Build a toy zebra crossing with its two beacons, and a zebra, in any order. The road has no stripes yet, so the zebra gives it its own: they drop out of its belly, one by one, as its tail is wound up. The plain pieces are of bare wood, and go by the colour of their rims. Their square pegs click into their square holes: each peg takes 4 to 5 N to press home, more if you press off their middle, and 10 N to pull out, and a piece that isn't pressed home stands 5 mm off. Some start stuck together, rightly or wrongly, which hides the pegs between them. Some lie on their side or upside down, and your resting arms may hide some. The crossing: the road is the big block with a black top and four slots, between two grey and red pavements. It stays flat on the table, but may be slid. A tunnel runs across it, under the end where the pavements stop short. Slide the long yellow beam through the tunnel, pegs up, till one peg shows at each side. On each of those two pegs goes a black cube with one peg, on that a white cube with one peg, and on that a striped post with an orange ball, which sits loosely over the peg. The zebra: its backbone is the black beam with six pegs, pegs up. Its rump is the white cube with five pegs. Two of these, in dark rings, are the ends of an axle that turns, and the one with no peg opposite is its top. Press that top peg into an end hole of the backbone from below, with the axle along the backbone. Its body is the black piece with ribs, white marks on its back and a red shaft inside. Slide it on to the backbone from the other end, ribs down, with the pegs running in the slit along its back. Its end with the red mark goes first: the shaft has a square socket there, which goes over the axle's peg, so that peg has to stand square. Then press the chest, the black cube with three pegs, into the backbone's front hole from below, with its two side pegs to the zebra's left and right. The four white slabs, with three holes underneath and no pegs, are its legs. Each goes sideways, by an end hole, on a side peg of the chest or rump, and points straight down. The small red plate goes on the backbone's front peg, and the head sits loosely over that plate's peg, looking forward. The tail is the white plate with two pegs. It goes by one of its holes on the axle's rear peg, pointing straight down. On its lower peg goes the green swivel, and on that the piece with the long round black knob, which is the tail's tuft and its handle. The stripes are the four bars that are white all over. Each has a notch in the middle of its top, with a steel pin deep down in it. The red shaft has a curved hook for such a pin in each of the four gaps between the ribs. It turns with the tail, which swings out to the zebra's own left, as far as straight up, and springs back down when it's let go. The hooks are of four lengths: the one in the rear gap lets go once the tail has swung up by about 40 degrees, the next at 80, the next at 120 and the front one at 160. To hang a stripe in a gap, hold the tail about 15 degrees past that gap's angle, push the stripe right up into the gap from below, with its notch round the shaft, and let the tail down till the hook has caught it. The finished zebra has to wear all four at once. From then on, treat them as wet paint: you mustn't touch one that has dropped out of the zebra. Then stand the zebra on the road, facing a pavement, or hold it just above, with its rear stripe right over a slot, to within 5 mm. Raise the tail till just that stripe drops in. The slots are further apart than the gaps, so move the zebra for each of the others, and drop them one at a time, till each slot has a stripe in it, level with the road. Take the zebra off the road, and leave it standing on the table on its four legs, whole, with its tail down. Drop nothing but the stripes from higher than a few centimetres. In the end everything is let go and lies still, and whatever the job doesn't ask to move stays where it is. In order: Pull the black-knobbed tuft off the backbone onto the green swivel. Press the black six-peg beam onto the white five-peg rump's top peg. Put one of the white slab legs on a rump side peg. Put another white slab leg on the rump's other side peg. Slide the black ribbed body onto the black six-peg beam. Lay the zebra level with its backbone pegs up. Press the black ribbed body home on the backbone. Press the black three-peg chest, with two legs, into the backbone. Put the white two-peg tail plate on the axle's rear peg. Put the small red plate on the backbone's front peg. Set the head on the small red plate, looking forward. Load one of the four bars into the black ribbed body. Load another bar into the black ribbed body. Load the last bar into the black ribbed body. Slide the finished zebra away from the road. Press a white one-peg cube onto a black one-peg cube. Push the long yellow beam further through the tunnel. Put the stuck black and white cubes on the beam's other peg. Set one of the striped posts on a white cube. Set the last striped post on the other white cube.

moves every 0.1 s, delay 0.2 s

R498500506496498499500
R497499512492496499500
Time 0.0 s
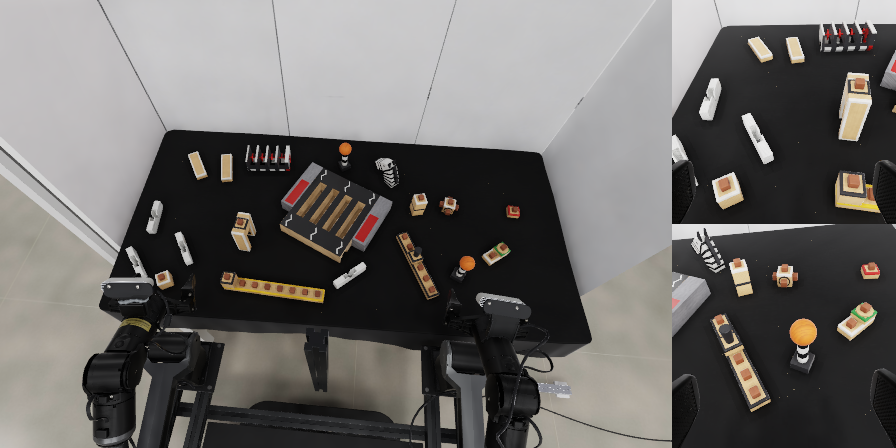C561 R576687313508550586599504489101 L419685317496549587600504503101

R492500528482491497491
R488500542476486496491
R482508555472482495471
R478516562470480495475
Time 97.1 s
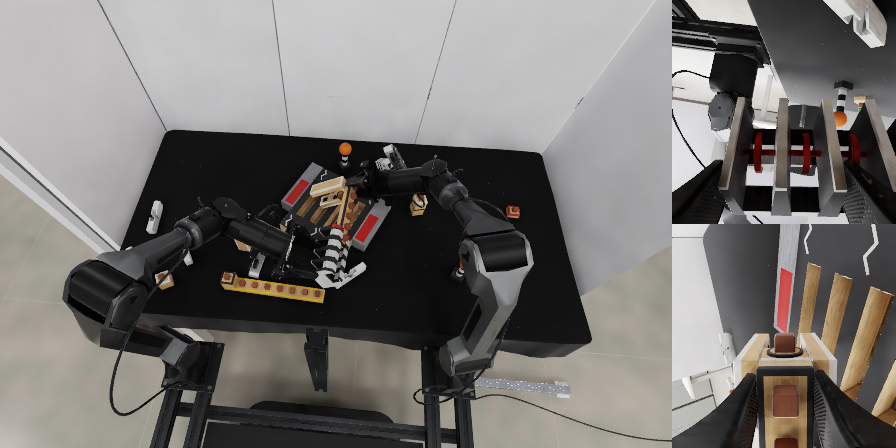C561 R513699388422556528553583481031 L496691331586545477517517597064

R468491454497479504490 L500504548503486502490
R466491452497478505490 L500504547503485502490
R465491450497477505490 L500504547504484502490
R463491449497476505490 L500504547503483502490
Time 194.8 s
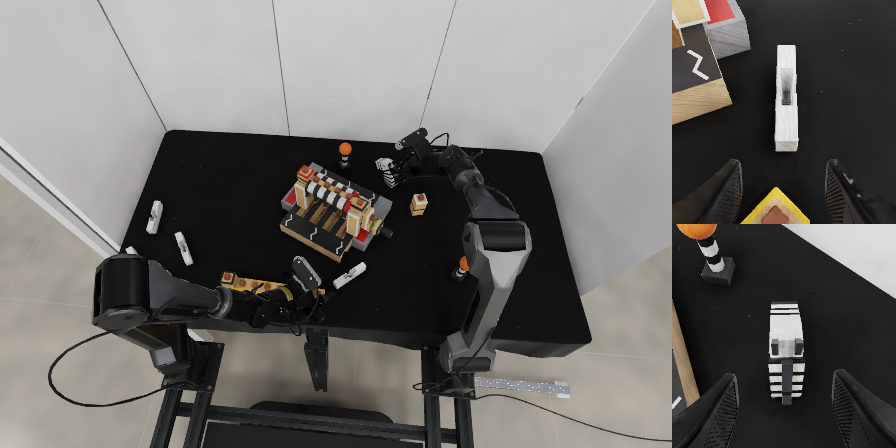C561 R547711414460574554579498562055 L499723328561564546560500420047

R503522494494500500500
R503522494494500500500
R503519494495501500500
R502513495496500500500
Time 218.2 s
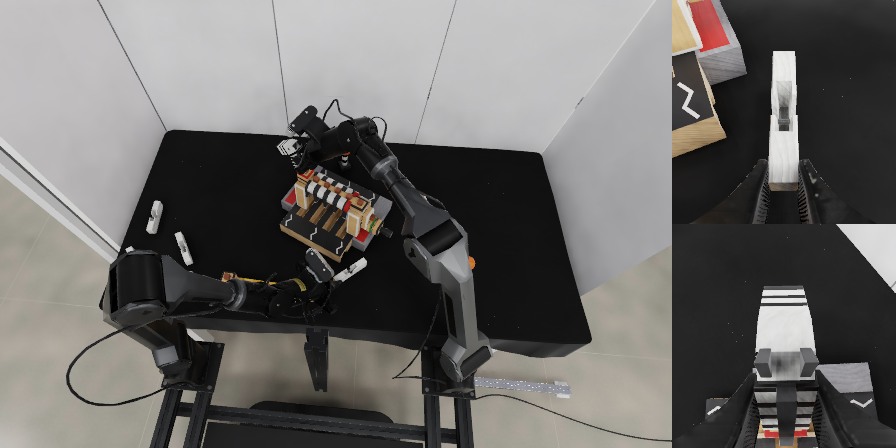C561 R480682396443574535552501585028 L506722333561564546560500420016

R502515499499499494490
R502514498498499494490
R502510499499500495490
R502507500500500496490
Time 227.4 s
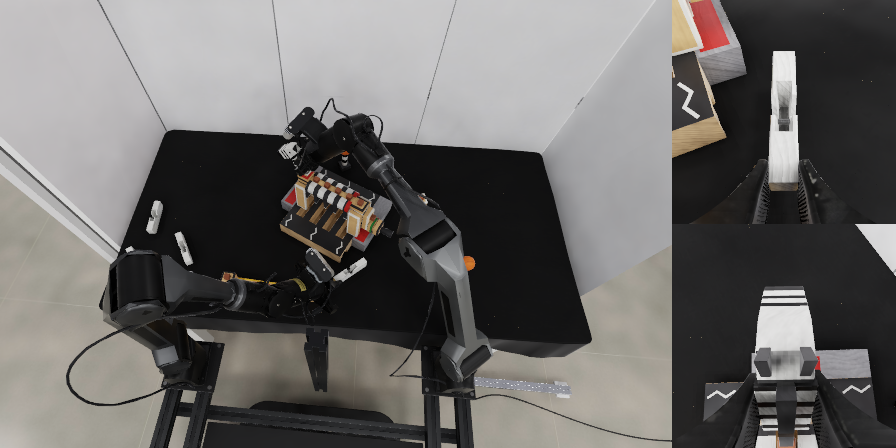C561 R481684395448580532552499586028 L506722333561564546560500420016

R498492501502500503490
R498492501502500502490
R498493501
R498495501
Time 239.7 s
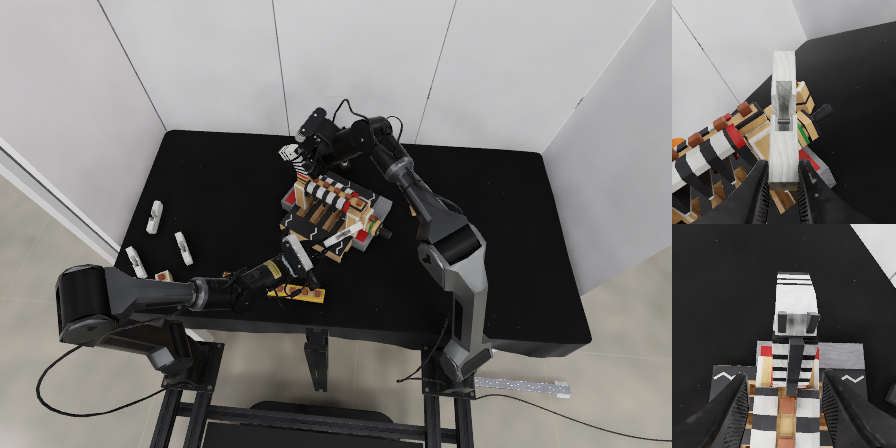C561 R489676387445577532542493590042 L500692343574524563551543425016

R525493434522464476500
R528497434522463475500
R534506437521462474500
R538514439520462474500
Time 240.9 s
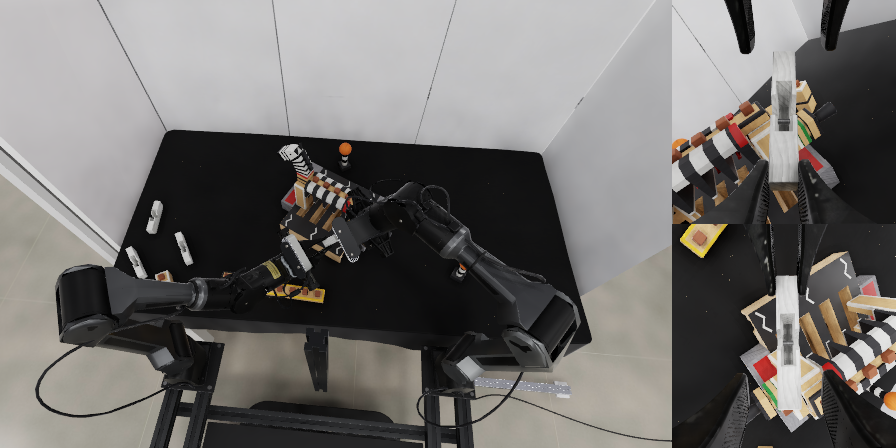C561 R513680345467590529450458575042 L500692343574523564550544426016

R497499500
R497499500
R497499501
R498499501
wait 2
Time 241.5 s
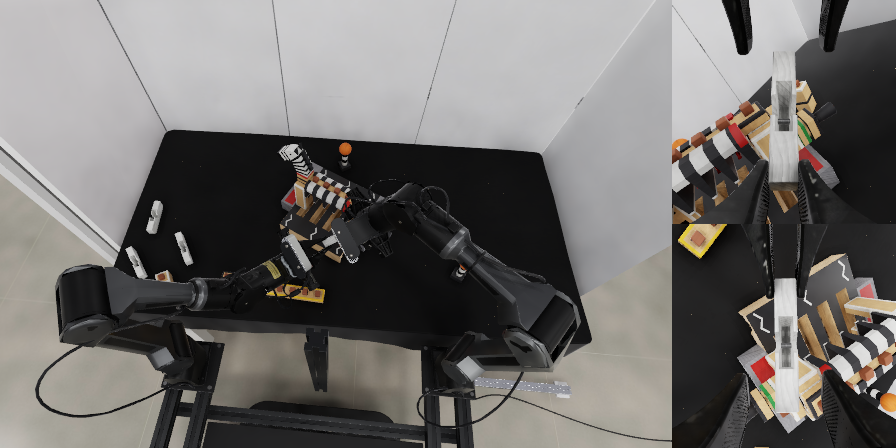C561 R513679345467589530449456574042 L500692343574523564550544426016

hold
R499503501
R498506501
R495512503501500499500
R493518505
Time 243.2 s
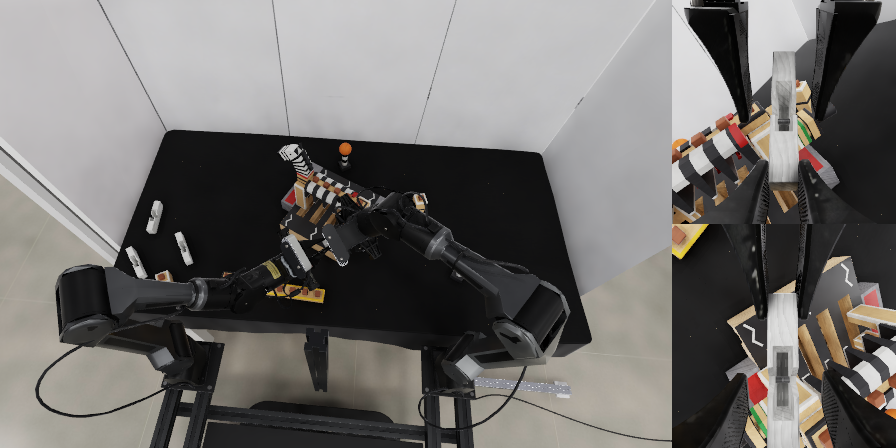C561 R508689348466589531448455573042 L500692343574523564550544426016

R500503500499501499472
R500502500500501500485
R500502500500500500485
R500502500500500500485
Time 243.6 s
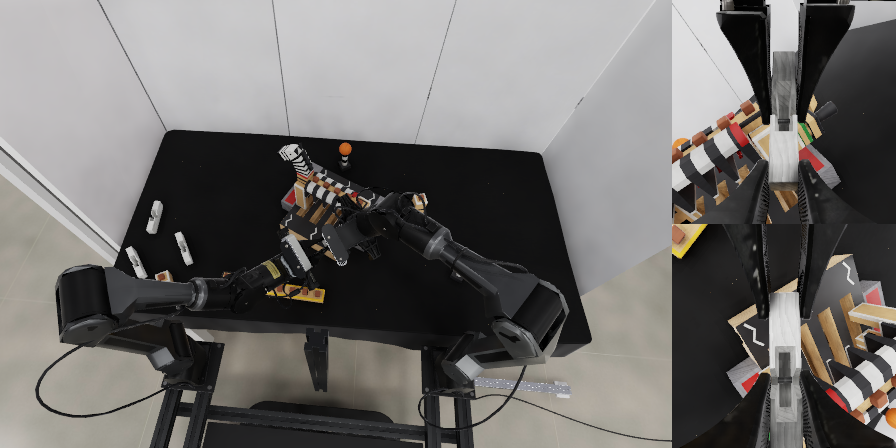C561 R508690349467589531449455573016 L499692343574523564551544426016

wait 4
L500500500499500499516
L500500500499500499516
L500500500500500499513
R500498500
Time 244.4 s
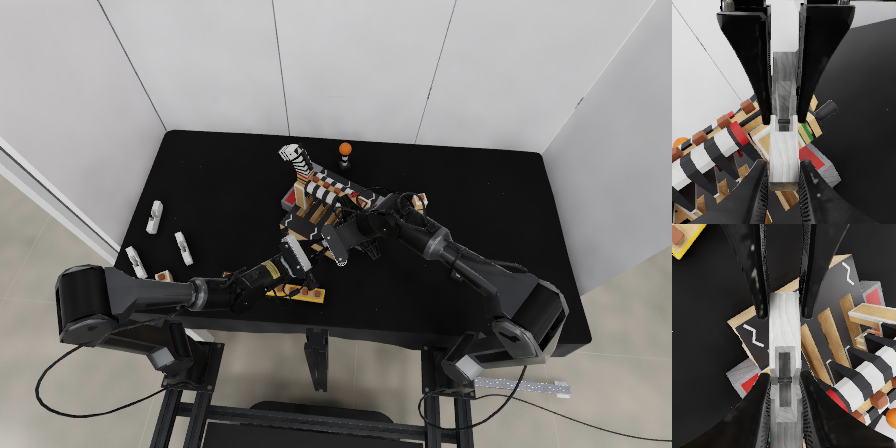C561 R508691348467589531449456574016 L499692343574523564551544426029

R500496500
R499497500
R499497500 L500502499
R500497501 L499502499
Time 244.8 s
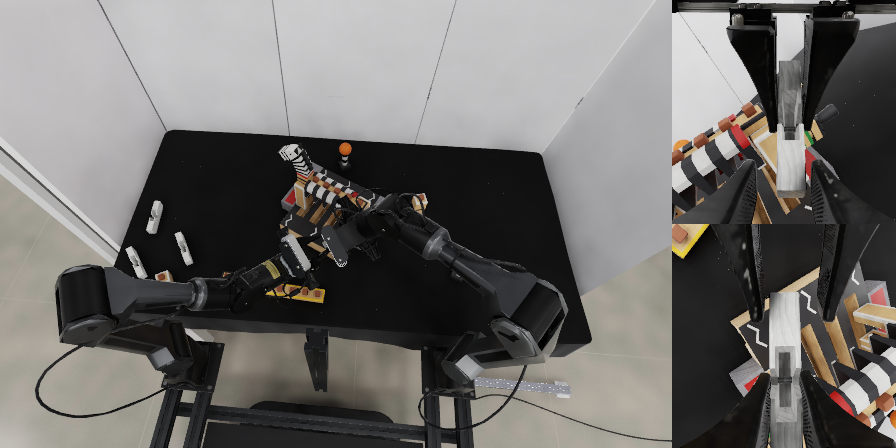C561 R508691348468589531449456574016 L500691343574522564551544426030

R500497500 L494500495
R499497500 L489498490
R499497500 L484492489498499500500
R500497500 L481488491496499500500
R503497503498500503490 L480489503491497499500
R506496506496500505490 L481491514488495498500
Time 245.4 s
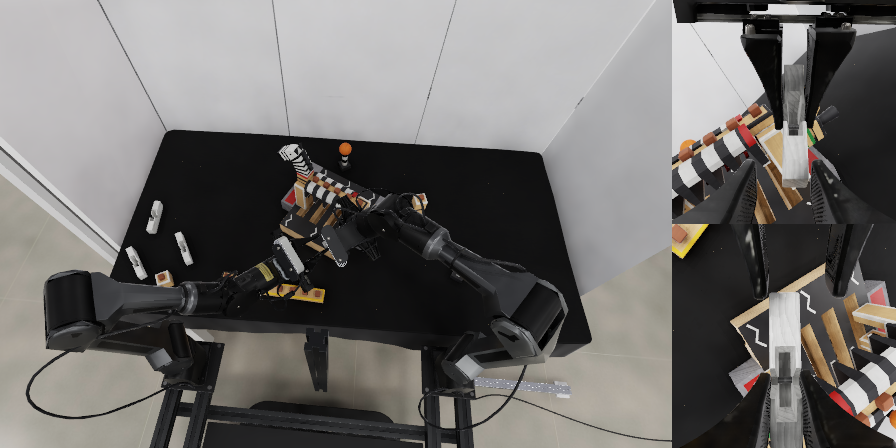C561 R508691348468589531449456574016 L495687341574520565553543427030

R509494510493499509490 L478496527484491498500
R510492512491499512490 L475498533483489498500
R507493508493499510490 L464504538482485499500
R503495503495498507490 L454510541481482501500
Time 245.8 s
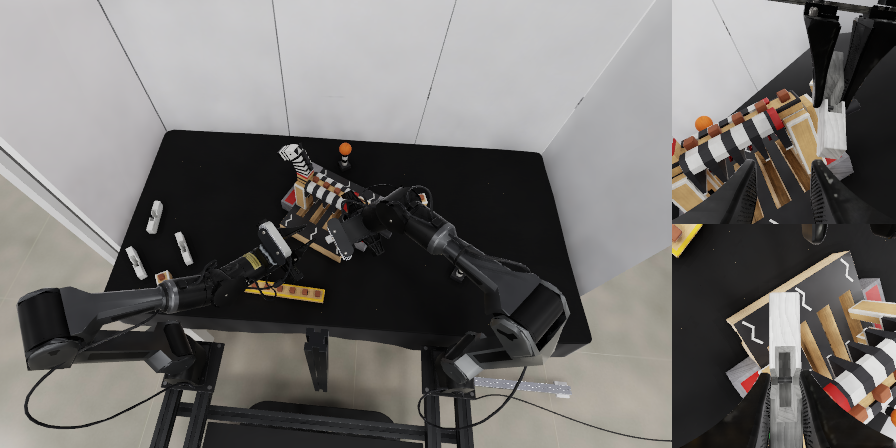C561 R511689352461588527453456576016 L487686348567528568561530427030

R501498500497499504490 L453512538485482502500
R500500499498499502490 L456512534490483503500
L487504517504496503506
L516498502515508504506
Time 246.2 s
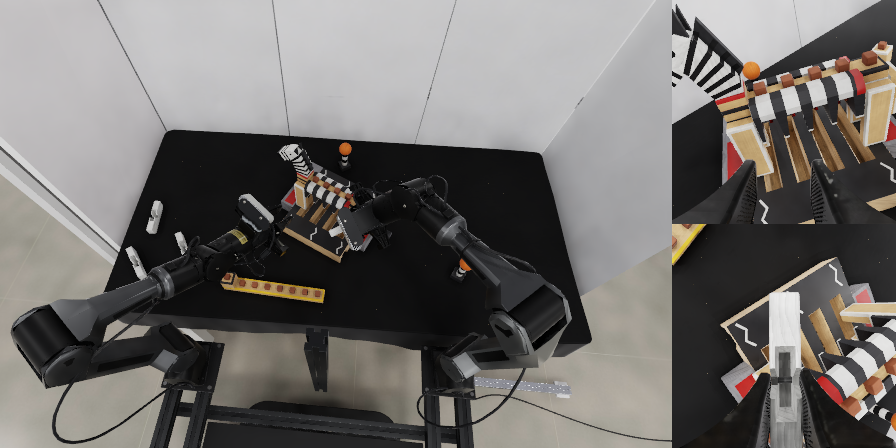C561 R512688353456586524454455577016 L472688362551540576576520438030

L545493479524521501513
L560491462528529499510
L560495451524531495506
L554498447519530493500
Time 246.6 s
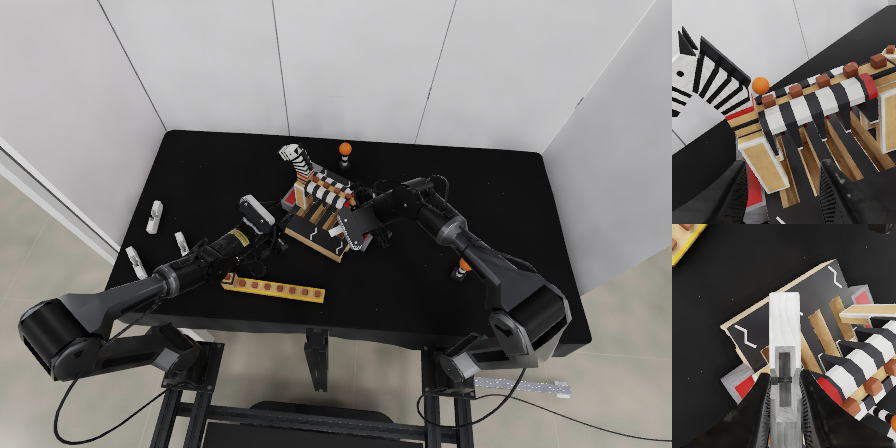C561 R512688353455586523454455577016 L481687358562525574565535433044

L537501458512522494500
L523503471507515495500
L511503485503507498500
L506503493500504499500
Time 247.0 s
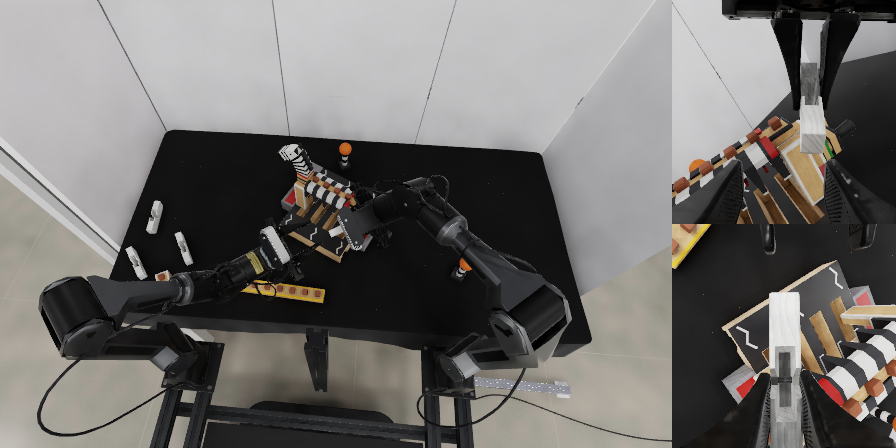C561 R512688353455586523454455577016 L494686344582508557548544424045

L503504497
L502504499
L501504500
L501504500
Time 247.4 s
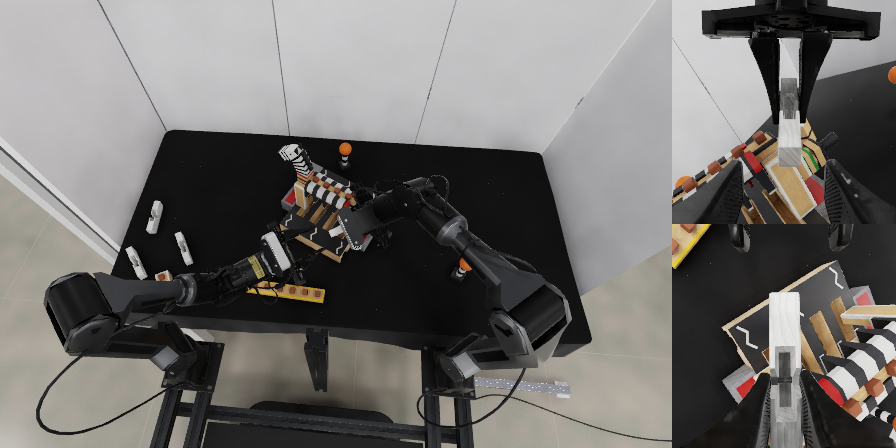C561 R512688353455586523454455577016 L496686342584507554546544423045

L501504501
L500502500
hold
hold
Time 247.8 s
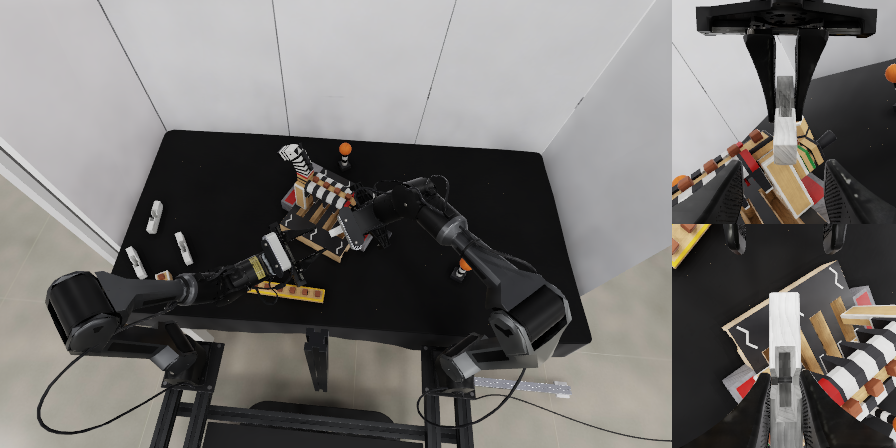C561 R512688353455586523454455577016 L496687342584508554546544423045

hold
L505501504501499501500
L511501508501498502500
L516501511502498502500
L518498514
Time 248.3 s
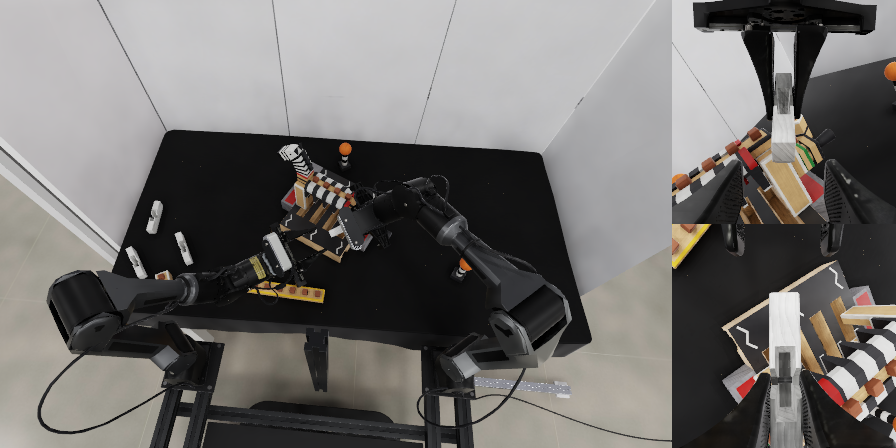C561 R512688353455586523454455577016 L497688343584509554545544422045

L515499512
L511498509
L507497505
L505496503
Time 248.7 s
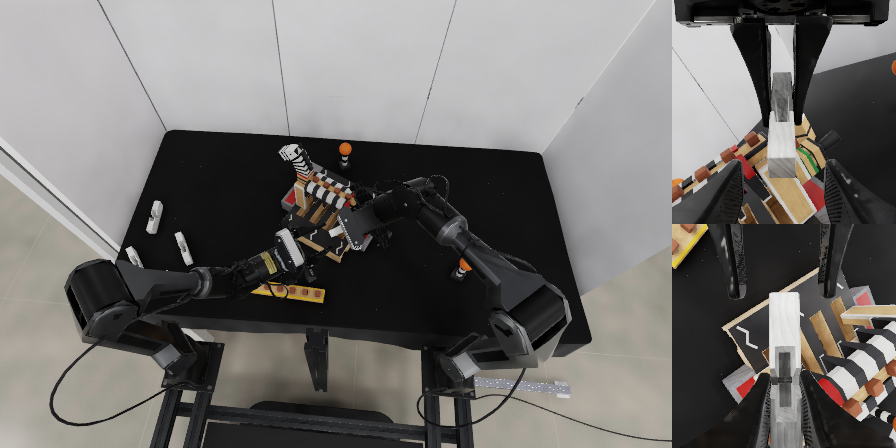C561 R512688353455586523454455577016 L501689346583510555545546423045

L503496502
L502497502
L502497502501499500460
L502497502501499500460
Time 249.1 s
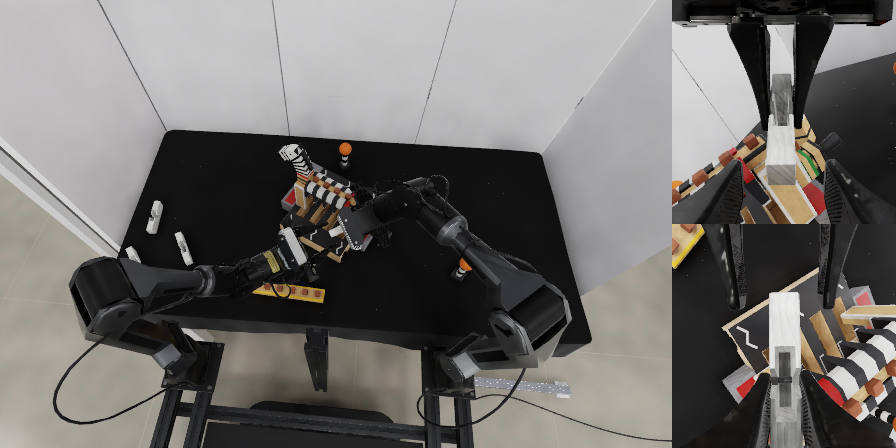C561 R512688353455586523454455577016 L502689347583509555545546423045

L502497502501500500469
L501499501500500500485
L501499501500500500485
L501499501500500500485
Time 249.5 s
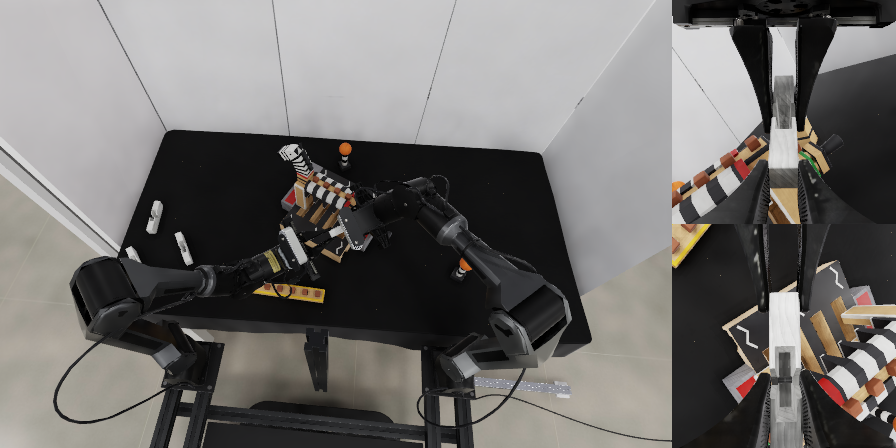C561 R512688353455586523454455577016 L503688347583509555546546424016

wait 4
R500500499500500500516
R500500500500500500516
R500500500500500500513
L499502499
L498502499
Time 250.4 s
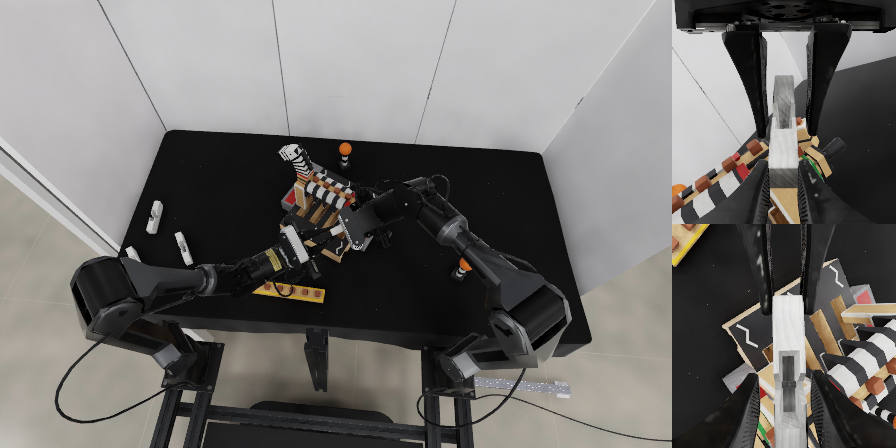C561 R512688353455586523454456577030 L503688348583508556546546424016

L498502499
R500499500 L499502499
R500499499 L499502499
R504493498 L499502499
R507487496 L499502499
R512474495
R515462495502501502500
R522459502503508506500
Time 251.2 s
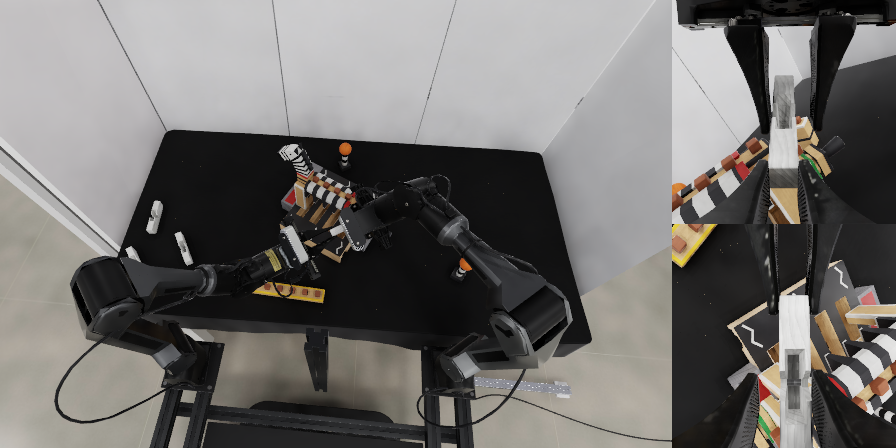C561 R513686351455587521453457577030 L503688347583509556546546424016

R527461509503513509500
R533485516496523514506
R537507520490530518506
R535533517483535520511
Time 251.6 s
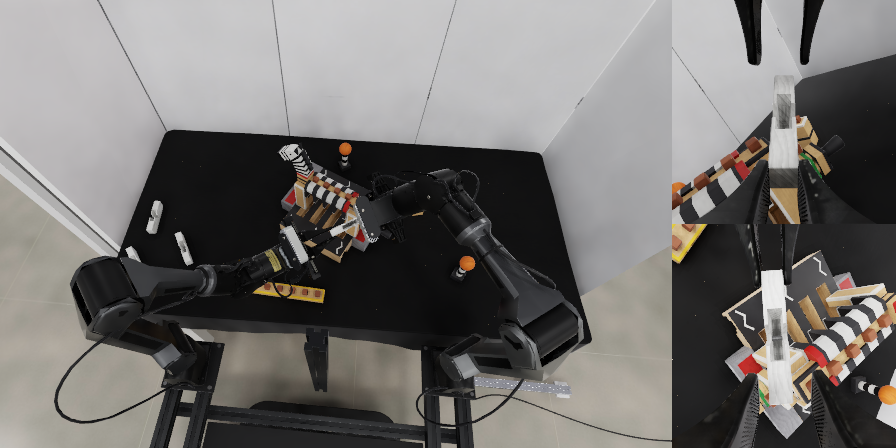C561 R521675354452583528466453581033 L503688347583509556546546424016

R532548515479537521508
R527554512477539521507
R525555510477539520500
R521551509479536517500
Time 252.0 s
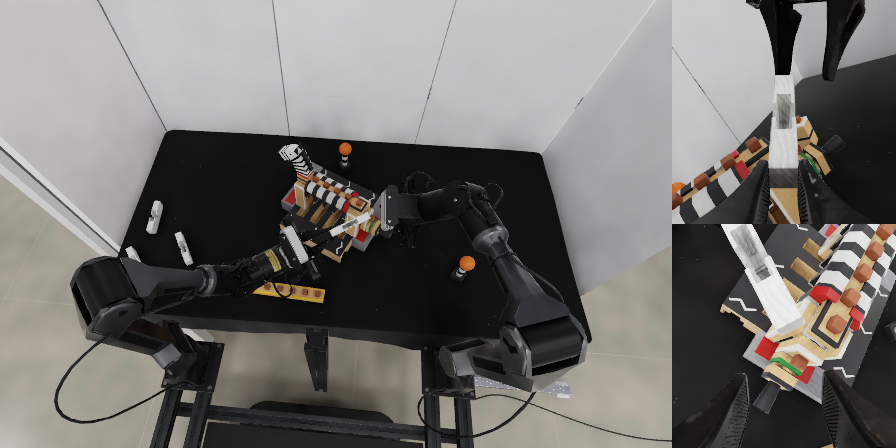C561 R532690357447579529510471595044 L503688347583509556546546424015

R518547509481532515500
R512532508487523510500
R508520507492515506500
R505508505497508503500
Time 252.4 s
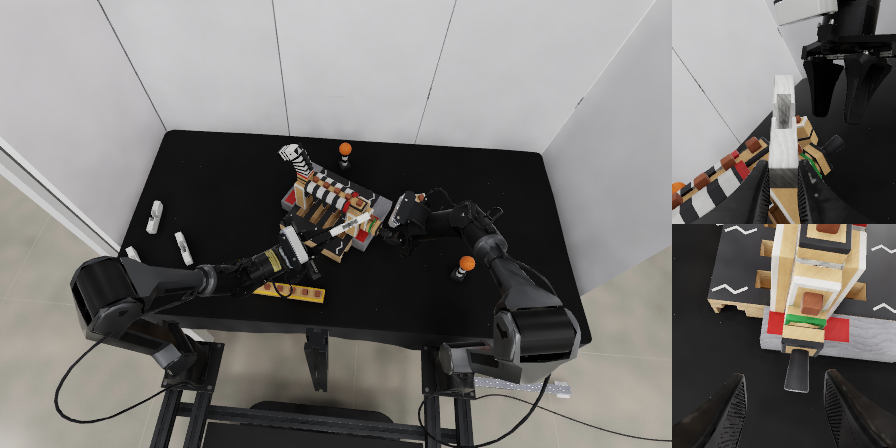C561 R538706358444577531545497589045 L503688347583509556546546424015

R503503504499505502500
R503501503500503501500
R503501503
R503501503
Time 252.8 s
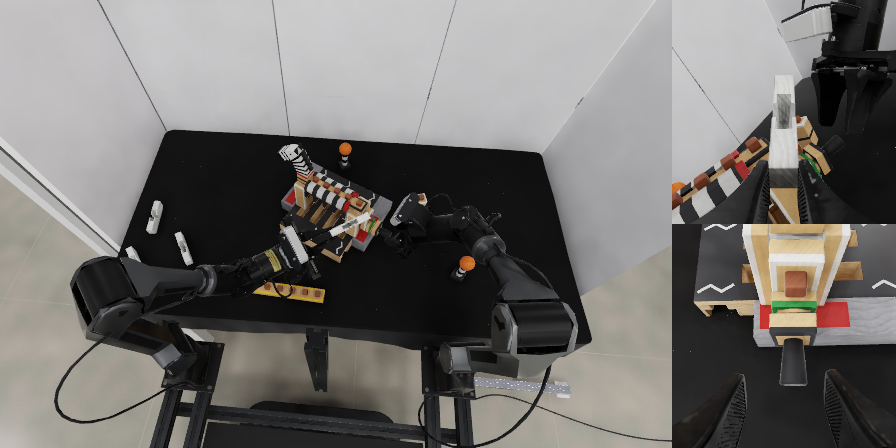C561 R538708359444577532550501586045 L503688347583509556546546424015

R503501502
R502501502
hold
hold
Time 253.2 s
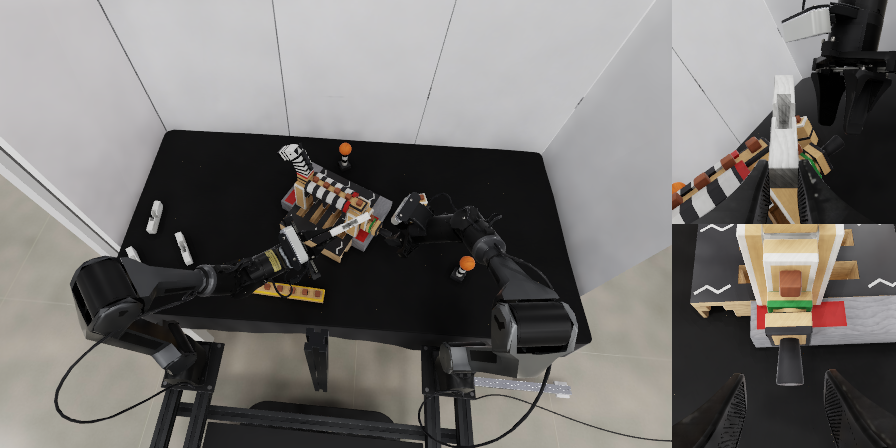C561 R539708359445577533552501586045 L503688347583509556546546424015

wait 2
R499502501
R498504502
R494508504
R491511505
R489513505
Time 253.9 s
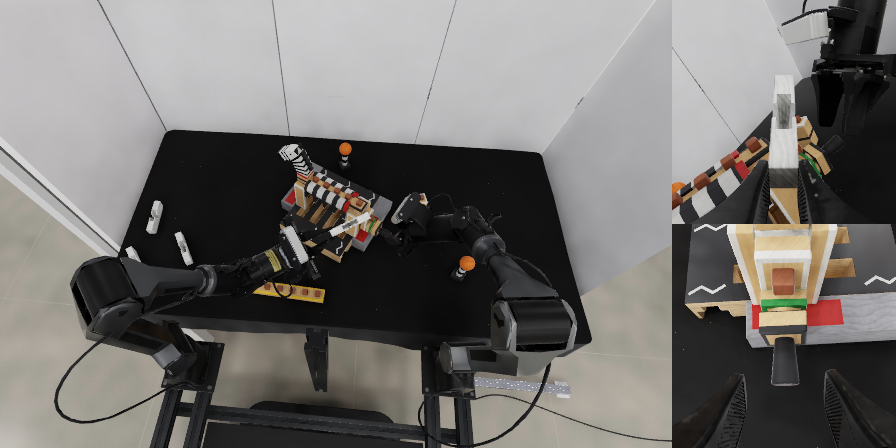C561 R539709361445577533553502585045 L503688347583509556546546424015

R488513504
R490510503
R491507502
R493504501
